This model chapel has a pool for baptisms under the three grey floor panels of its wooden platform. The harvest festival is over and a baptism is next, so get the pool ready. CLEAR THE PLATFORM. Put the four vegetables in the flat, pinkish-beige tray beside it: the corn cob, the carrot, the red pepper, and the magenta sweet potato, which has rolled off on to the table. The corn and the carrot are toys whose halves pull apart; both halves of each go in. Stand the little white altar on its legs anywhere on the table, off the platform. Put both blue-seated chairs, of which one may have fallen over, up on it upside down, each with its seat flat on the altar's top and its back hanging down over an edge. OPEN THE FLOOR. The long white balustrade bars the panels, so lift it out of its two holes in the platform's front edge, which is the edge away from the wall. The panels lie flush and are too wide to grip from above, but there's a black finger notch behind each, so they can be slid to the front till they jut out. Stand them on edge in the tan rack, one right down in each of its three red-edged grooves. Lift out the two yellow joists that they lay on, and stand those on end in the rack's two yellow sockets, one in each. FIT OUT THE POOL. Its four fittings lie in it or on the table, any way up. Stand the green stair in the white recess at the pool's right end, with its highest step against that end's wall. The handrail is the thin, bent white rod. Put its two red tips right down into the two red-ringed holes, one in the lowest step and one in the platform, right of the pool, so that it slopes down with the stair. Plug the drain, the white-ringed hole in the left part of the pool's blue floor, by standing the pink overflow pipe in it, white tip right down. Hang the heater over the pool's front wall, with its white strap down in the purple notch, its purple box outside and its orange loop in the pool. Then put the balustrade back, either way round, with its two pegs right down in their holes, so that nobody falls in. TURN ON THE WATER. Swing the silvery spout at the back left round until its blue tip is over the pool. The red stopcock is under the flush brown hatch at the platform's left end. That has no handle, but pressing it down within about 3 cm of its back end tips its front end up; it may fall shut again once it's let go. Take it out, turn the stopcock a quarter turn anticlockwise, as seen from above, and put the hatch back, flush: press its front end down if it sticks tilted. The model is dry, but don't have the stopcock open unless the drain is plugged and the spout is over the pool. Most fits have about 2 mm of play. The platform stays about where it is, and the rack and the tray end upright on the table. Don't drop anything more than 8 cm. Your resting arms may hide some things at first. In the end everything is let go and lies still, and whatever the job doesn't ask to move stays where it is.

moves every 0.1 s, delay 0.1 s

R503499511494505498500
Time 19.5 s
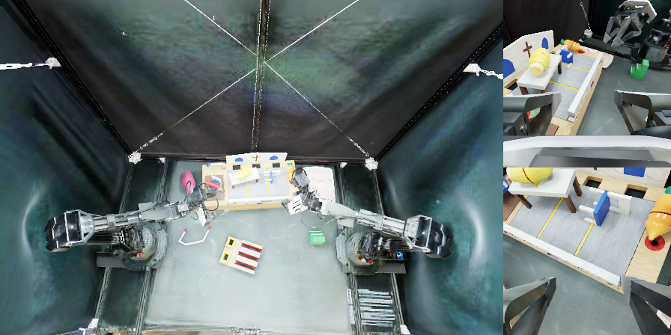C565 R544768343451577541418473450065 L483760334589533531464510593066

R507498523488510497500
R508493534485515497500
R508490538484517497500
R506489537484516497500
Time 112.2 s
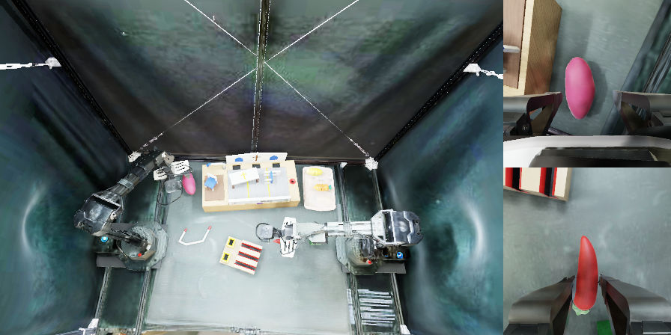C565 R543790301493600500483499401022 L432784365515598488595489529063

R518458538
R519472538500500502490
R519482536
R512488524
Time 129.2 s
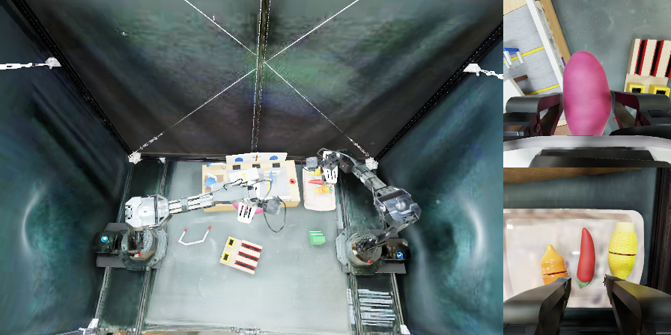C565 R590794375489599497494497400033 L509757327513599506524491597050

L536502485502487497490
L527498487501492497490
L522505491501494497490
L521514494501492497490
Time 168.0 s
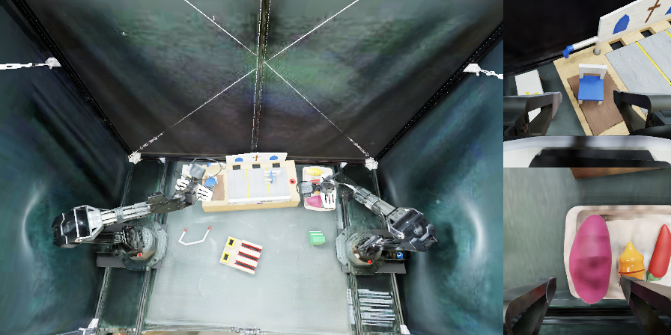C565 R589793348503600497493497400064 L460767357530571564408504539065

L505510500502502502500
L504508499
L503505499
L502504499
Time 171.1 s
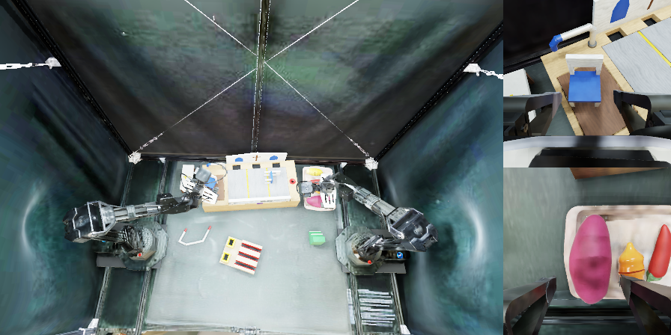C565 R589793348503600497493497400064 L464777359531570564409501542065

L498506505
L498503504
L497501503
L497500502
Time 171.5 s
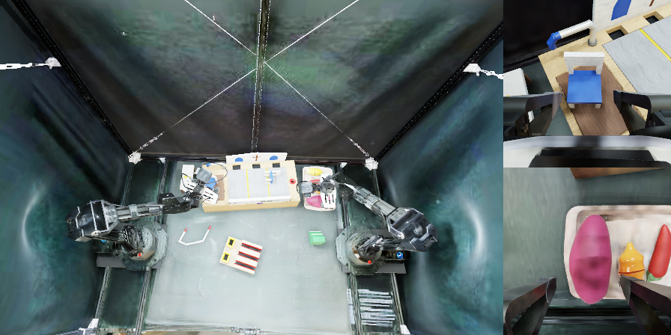C565 R589793348503600497493497400064 L464779360531570564409501542065

L497500502
L497500503
L497500503
L498499503
L497500503
L497500503
L497499503
L498499502
L498499502
L497500503
L497500502
L498499502
L498499503
L498499503
L498499503
L497499503
L497499503500499500460
L498500502500499500460
L498499502500499500460
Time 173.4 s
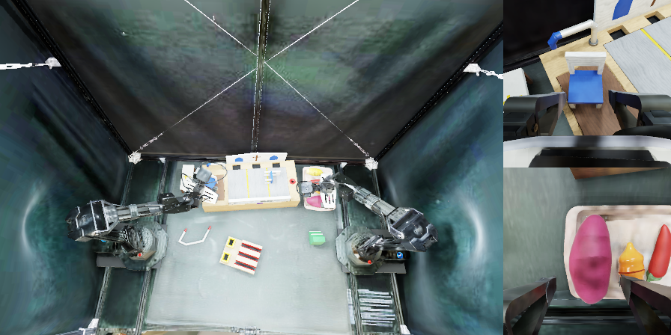C565 R589793348503600497493497400064 L464779360531570564409501542047

L499499501500499499460
L499499501500500500460
L499499501500500500460
L499479501
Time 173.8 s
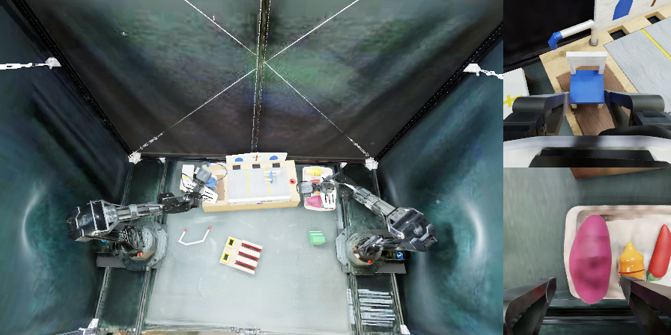C565 R589793348503600497493497400064 L464779360531570564409501542041

L498459501
L501460502493494497490
L504472502486490494490
L505486502481487493490
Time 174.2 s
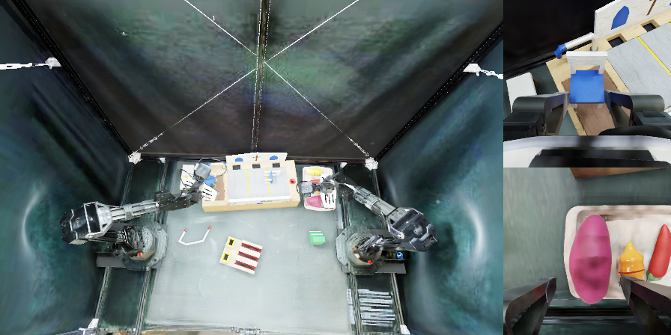C565 R589793348503600497493497400064 L463771360528574561408502540041

L505492502480487494490
L505495501479488495490
L506495500479488494490
L506495501480488494490
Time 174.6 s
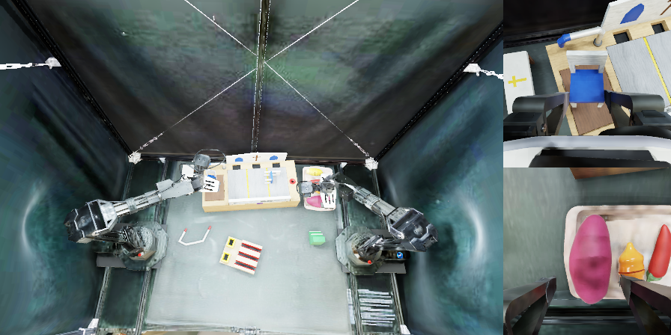C565 R589793348503600497493497400064 L464770359524586545404514523041

L507495501480488494490
L508494501480488494490
L507495501480488495490
L507494501480489495490
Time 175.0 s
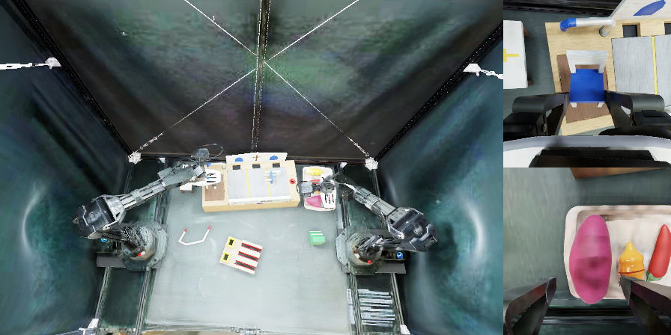C565 R589793348503600497493497400064 L465771359523594526403522503041

L507494501480489494490
L506494502480489494490
L506494502480489494490
L507494502481489494490
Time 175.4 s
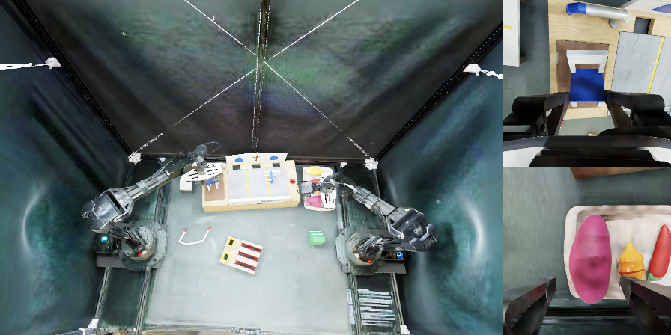C565 R589793348503600497493497400064 L467771358524597505405525483041

L507493501481488494490
L507492501481488494490
L507492501480488494490
L507492502480488494490
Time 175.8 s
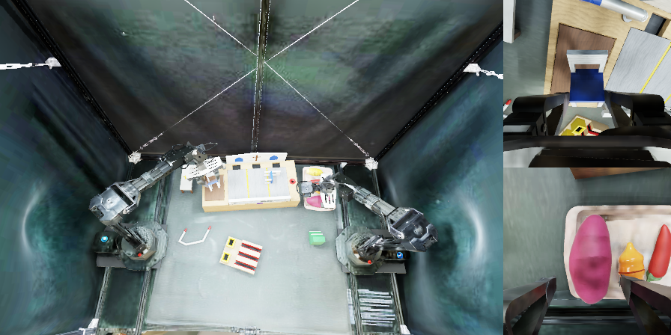C565 R589793348503600497493497400064 L468772358529595486409522464041

L507492501480488494490
L507491501480488494490
L507491501480488494490
L507491502481488494490
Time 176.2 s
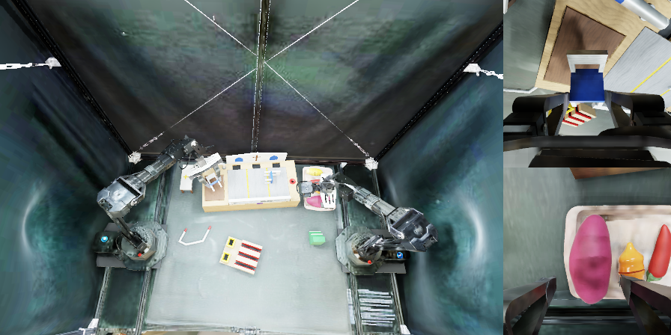C565 R589793348503600497493497400064 L470772357536587467417515447041

L507491501481488494490
L507496502482488494490
L507502501482489494490
L505507502489493495490
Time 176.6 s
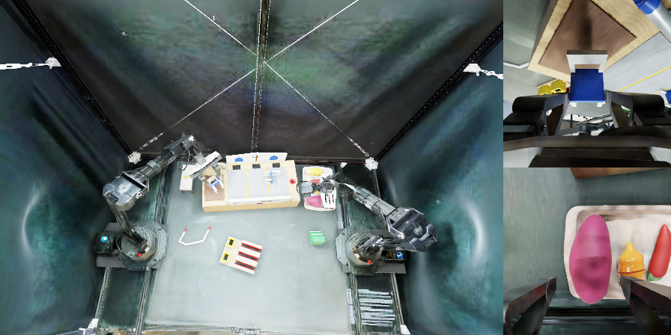C565 R589793348503600497493497400064 L471772357545576454426504433041

L502508500494496497490
L501506500498498498490
L501505500
L501504500
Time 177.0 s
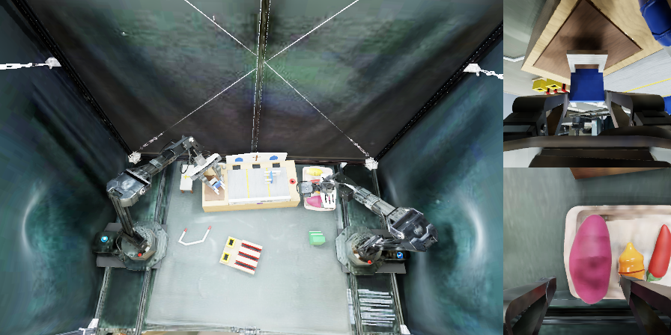C565 R589793348503600497493497400064 L472777357549572451429500430041

L501504500
L501504500
L501502501
hold
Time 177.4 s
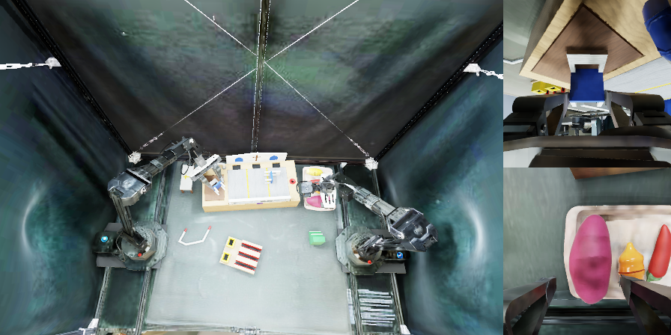C565 R589793348503600497493497400064 L472778357549572451429501430041

hold
hold
hold
hold
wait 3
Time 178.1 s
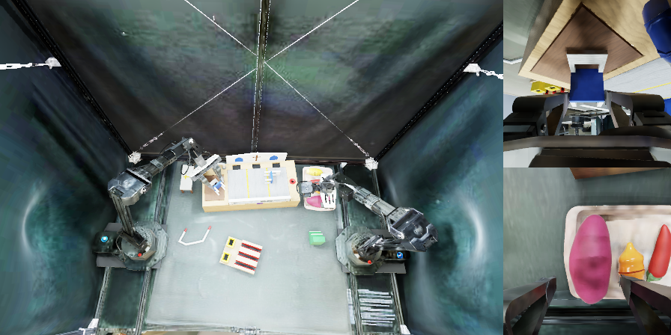C565 R589793348503600497493497400064 L472779357550571451429501429041

L500501500500500500518
L500501500500500500518
L500500500500500500516
L500497498
L501496498
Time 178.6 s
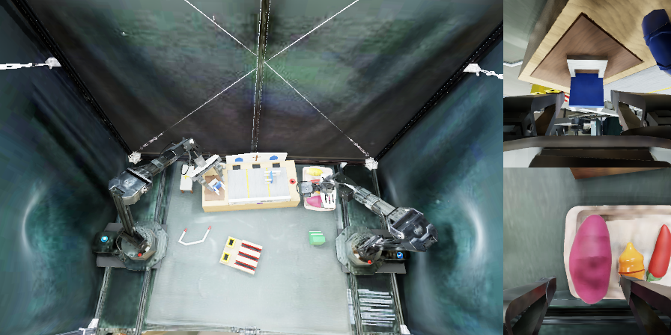C565 R589793348503600497493497400064 L472780358549572451429500429058

L501494499
L501495499
L502475499501500499500
L502456499502500500500
L504457498508500505500
L506468498514501509500
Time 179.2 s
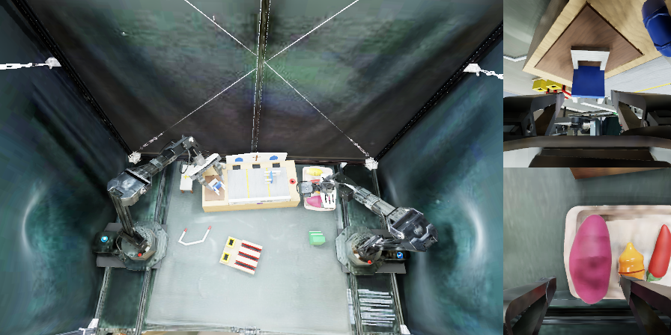C565 R589793348503600497493497400064 L471775358547573451430498429058

L508480496518502512500
L509485497519501513500
L508486498519501513500
L507486499519501513500
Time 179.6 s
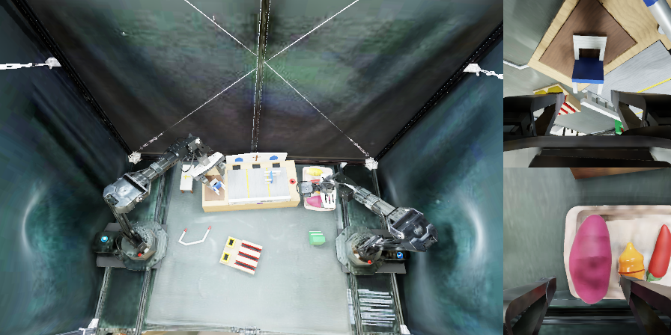C565 R589793348503600497493497400064 L473772357532588465430497429058

L507486500519501513500
L507485499519501512500
L507485500519501512500
L507485500519501513500
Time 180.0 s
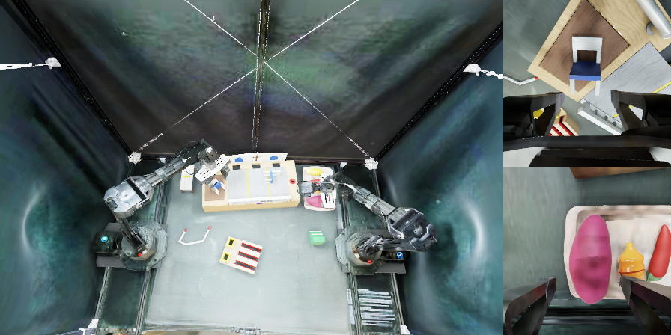C565 R589793348503600497493497400064 L475772356513598483429498429058

L506485500519501513500
L506487499518501514500
L506490499517501514505
L506491499517501515505
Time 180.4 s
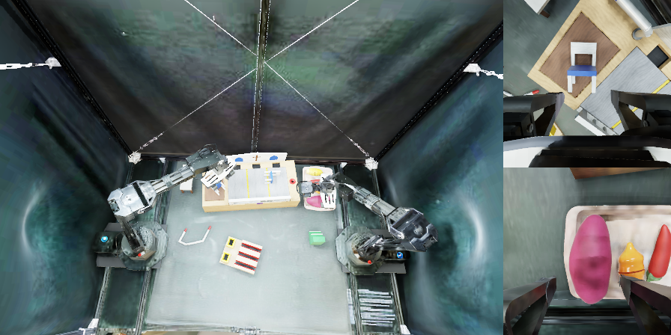C565 R589793348503600497493497400064 L477769356495600505429500430059

L506490500518501515500
L506490499518500515500
L506489499518500514500
L505489499517500515500
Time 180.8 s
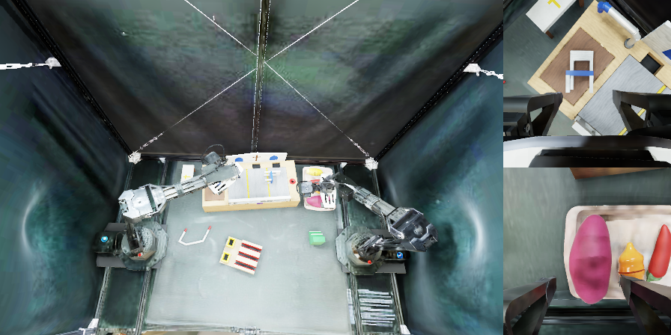C565 R589793348503600497493497400064 L478768356476594525428500430062

L505488500517500515500
L506488499518500515500
L506488499518500514500
L506489499518500514500
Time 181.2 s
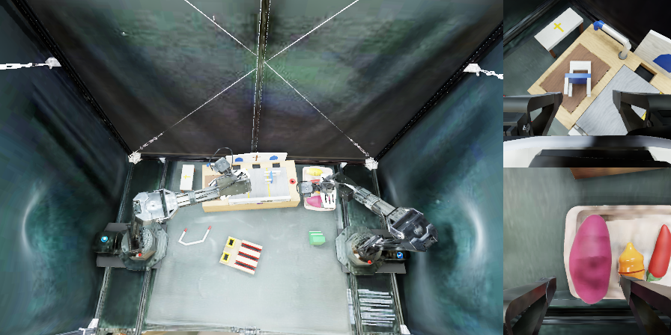C565 R589793348503600497493497400064 L480767355458580542428499431062

L504489499512500509500
L502490500506500503500
L500490501
L499491502
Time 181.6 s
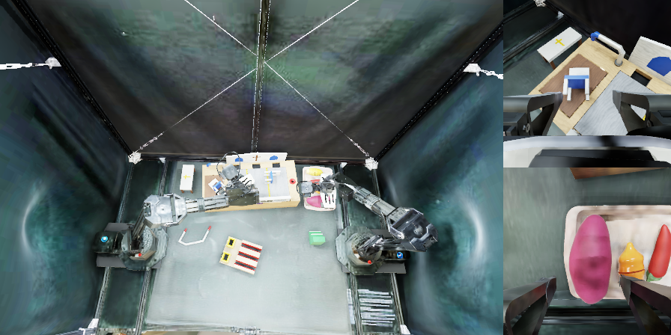C565 R589793348503600497493497400064 L482767354451570552427499432062

L500491501
L500491501
L500491501
L500491501
L499491501
L499492501
L499493500
L499493501
L500493500
L500493500
L499493500
L499493501
L499493500
L499493500
L499493500
L487498498
L477501496
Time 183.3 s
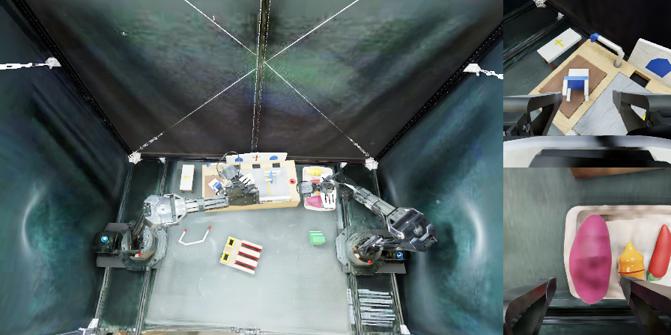C565 R589793348503600497493497400064 L482766354451570552427500432062

L478502496
L485509499
L491514502
L493514504
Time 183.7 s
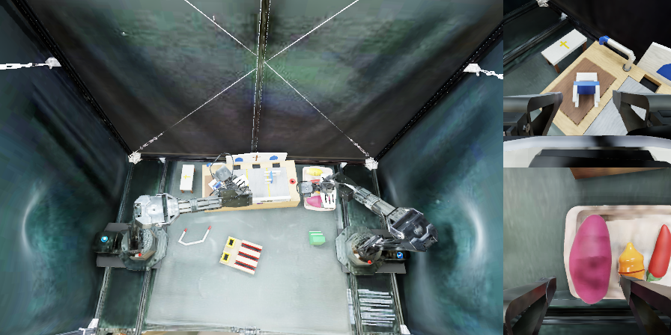C565 R589793348503600497493497400064 L476768354452570553427501432062

L494512504
L494510504
L494509503
L494509503
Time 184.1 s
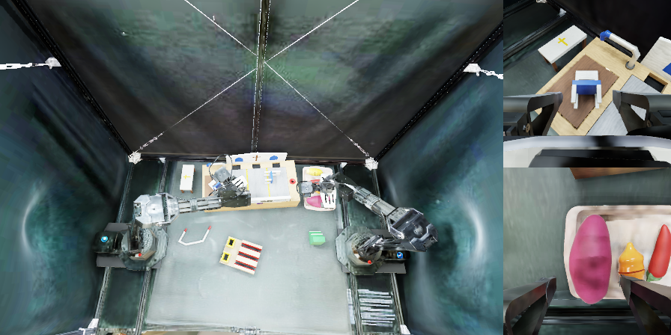C565 R589793348503600497493497400064 L475772355452570553427501432062

L495509503
L494509503
L495509502
L496506501
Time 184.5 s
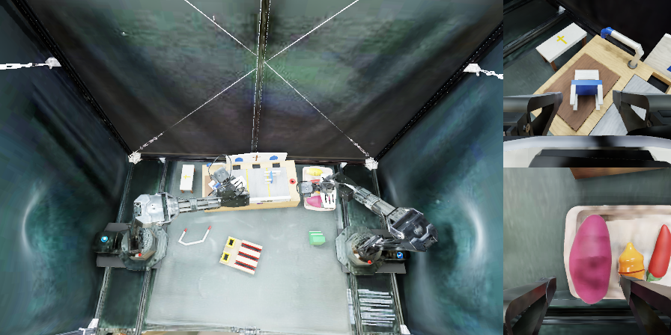C565 R589793348503600497493497400064 L474775355452570553427502432062

L496504501
L496503501
L496503501
L497502500
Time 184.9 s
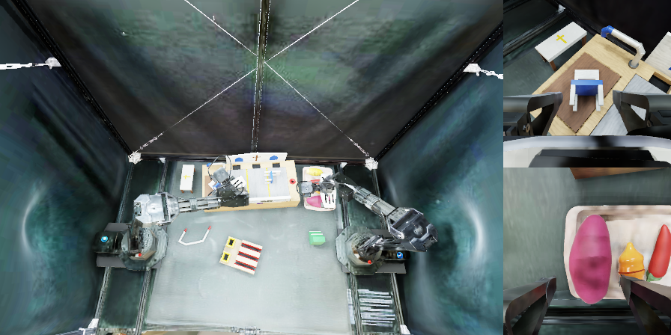C565 R589793348503600497493497400064 L474776356452570553427502432062

L497502500
L497502501
L497502501
L497502500
L497502501
L497502501
L497502501
L497502501
L497502501
L497502500
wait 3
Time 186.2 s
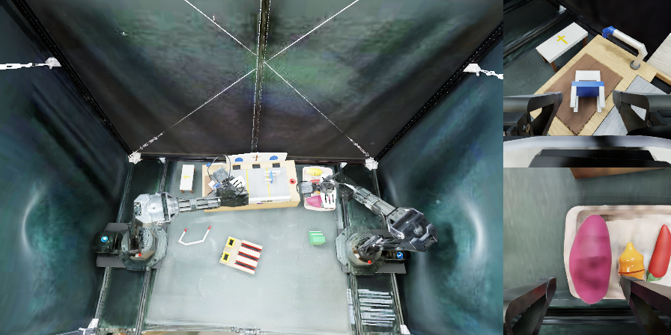C565 R589793348503600497493497400064 L473776356452570553427501431062

hold
L500500500500500500460
L500500500500500500460
L500500500500500500460
L500500500500500500460
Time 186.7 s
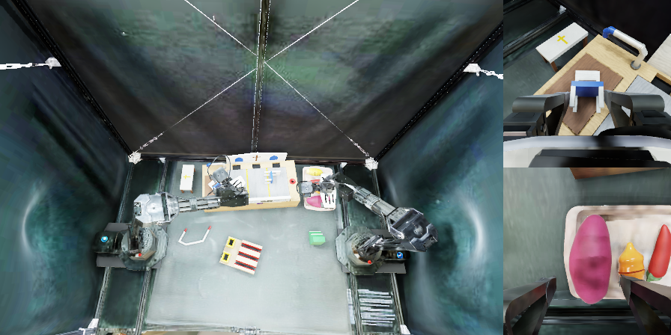C565 R589793348503600497493497400064 L473776356452570553427501431041

L500500500500500500460
L500500500500500500460
L500477499
L500454500
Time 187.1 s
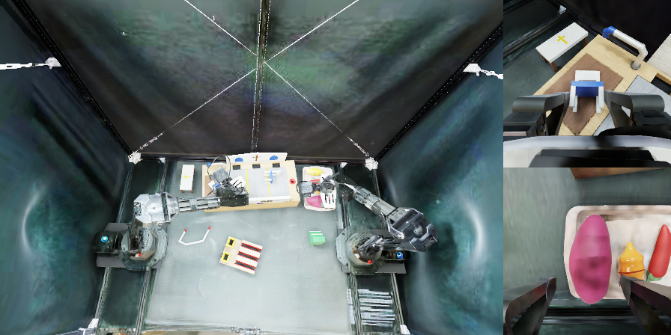C565 R589793348503600497493497400064 L473776356451570552427501431041

L495450501497497493490
L489456504496495486490
L485474506494493481490
L483486506493492479490
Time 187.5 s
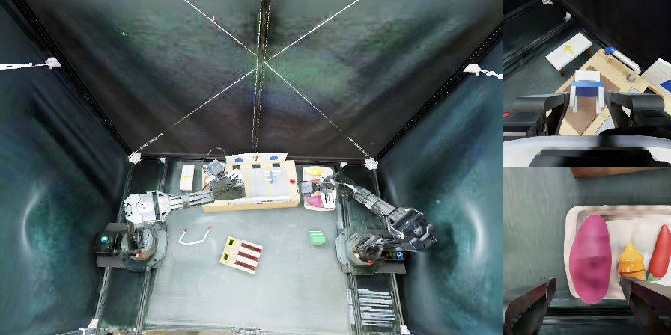C565 R589793348503600497493497400064 L470763356455576547431504428041

L482496505492492480490
L482498504492492480490
L482499504492493480490
L483499504492493480490
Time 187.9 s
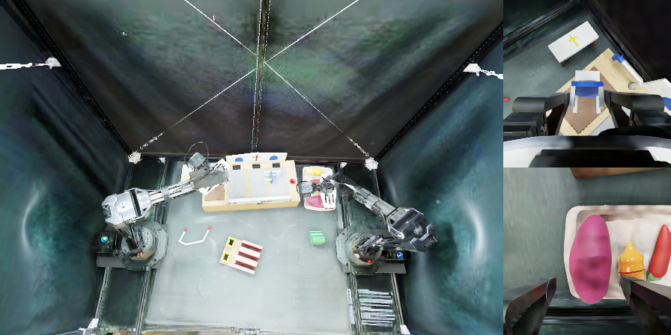C565 R589793348503600497493497400064 L464761358471589536440512421041

L483500504492493480490
L484500504492493480490
L483500504492493480490
L484500504491493480490
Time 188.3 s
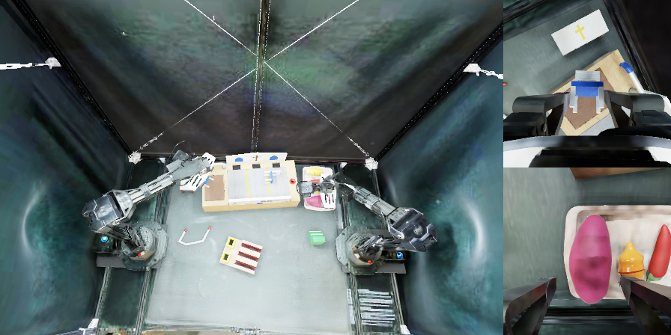C565 R589793348503600497493497400064 L457761360490596525452517414041

L484500504491493480490
L484500504492493480490
L485500504492493480490
L485500504492492480490
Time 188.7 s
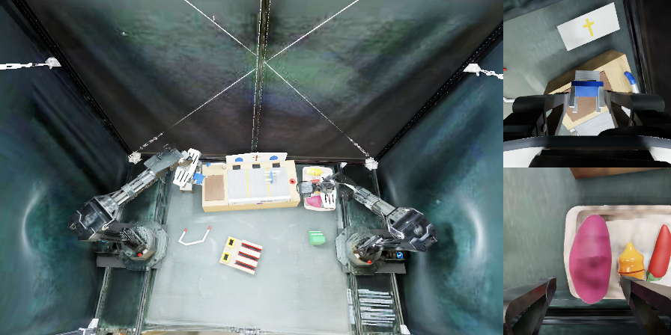C565 R589793348503600497493497400064 L450761361511598514465518408041

L485500505492492480490
L486500505491492480490
L486500505491492480490
L486500505491492480490
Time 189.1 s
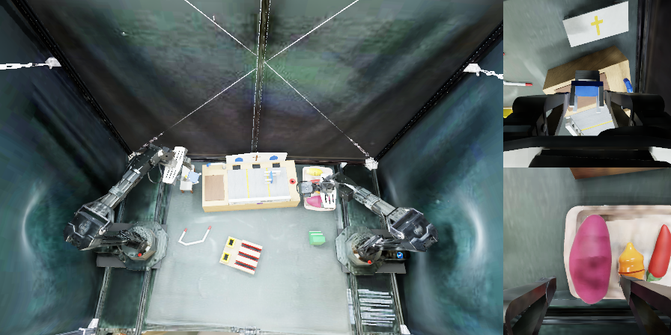C565 R589793348503600497493497400064 L443762362533594507478515404041

L485500506492492479490
L485499506492491479490
L485500506491491479490
L486502506491492479490
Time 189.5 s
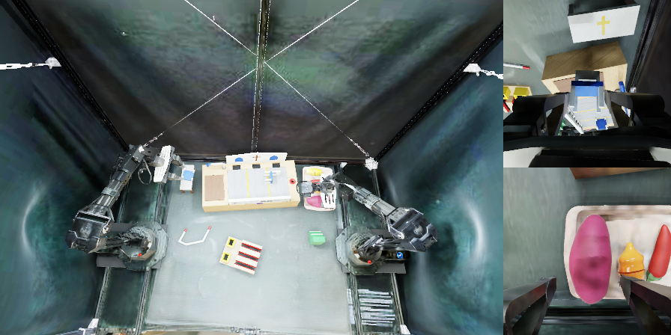C565 R589793348503600497493497400064 L437762364554584503490509401041

L490515505492494484490
L494524505494495488490
L498526503496497492490
L499520503497497494490
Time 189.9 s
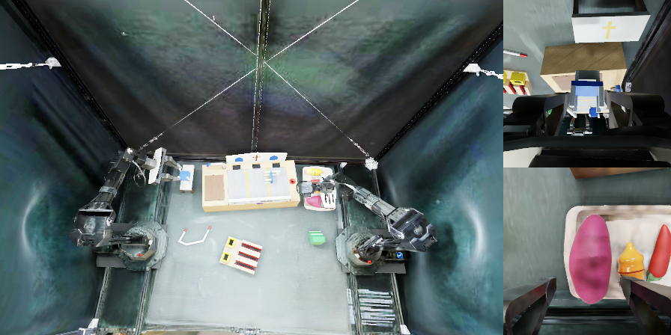C565 R589793348503600497493497400064 L433766364567574501498503400041

L500517503498498496490
L501515503498499498490
L502514502
L502512502
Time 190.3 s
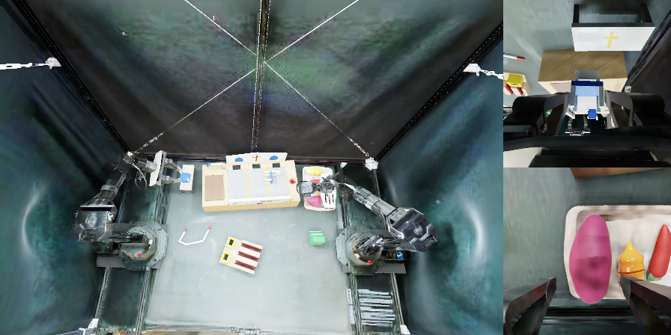C565 R589793348503600497493497400064 L433772365569572501500502400041

L502512501
L502512502
L502511502
L502509502
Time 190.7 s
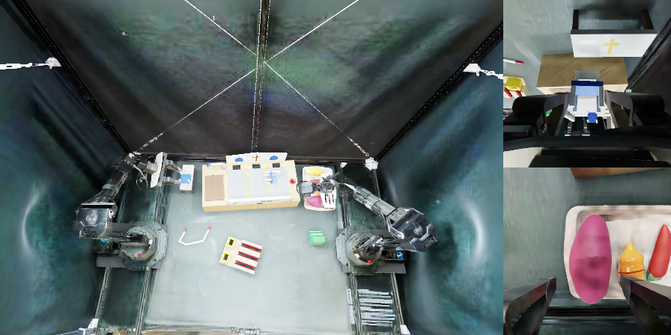C565 R589793348503600497493497400064 L433775365569572501500502400041

L502507502
L502504501
L502503501
L502503501
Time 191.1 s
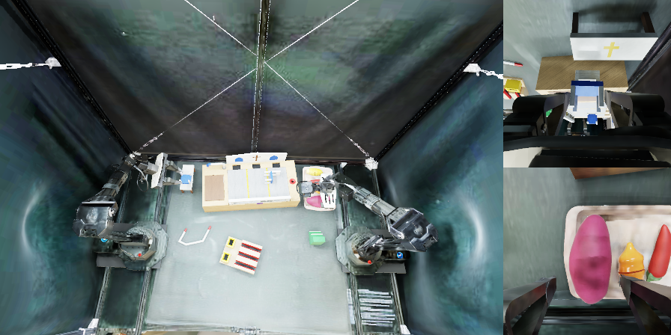C565 R589793348503600497493497400064 L433776365569572501500502400041

L502503501
L502502502
L502502501
L502502502
L502502501
L502502501
L503502501
L502502502
L502501502
L502502502
L503502501
L502507502
L503511503499498498490
L502515502
L502517501
L501519501
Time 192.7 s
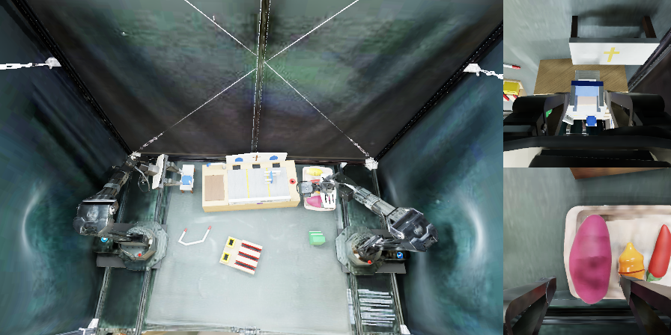C565 R589793348503600497493497400064 L433780365570572502501502400041

L501520501
L500518502
L500512502
L500511501
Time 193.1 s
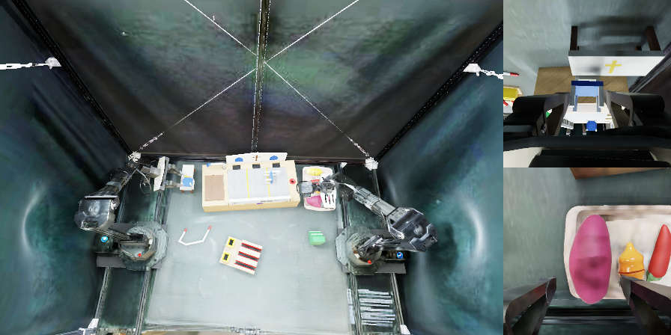C565 R589793348503600497493497400064 L433785365570572502501502400041

L501511501
L500511501
L501511501
L500511501
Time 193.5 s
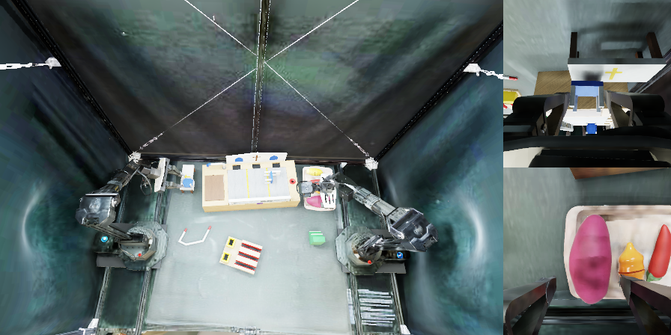C565 R589793348503600497493497400064 L432788365570572502501502400041

L500511501
L501508500
L501505501
L501503501
